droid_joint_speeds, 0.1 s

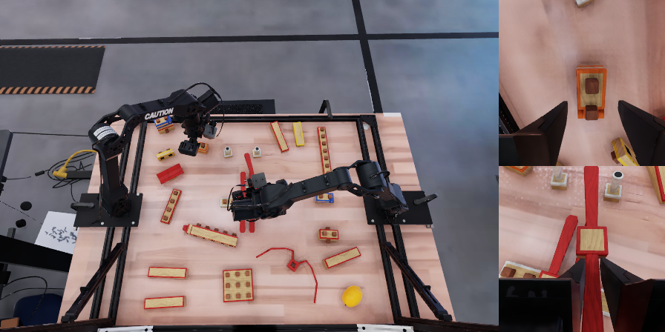R joints 8 126 98 -57 39 81, 48 -13 85, 62 16 -77, 25 -97 0, 13. L joints 44 112 81 -60 0 58, 246 206 60, 0 0 -100, -97 25 0, 49. Camera -301 15 1024, 42 0 -91, -1 -100 0

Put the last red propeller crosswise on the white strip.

[0.14, 0.20, 0.30, -0.44, 0.01, 0.50, 1.00, 0.00, 0.00, 0.00, 0.00, 0.00, 0.00, 0.38]
